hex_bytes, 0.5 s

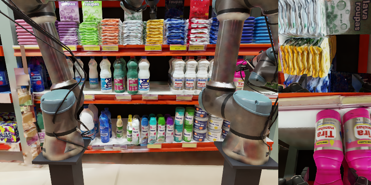R 672 114 1076, 11 36 93, -99 0 11, 77. L 92 -235 1028, 21 24 95, 5 -97 23, 87. Camera 279, 0 23 97, 100 0 0

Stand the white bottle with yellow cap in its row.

7F580477A7FF7FE7F80BD800800800800800800002
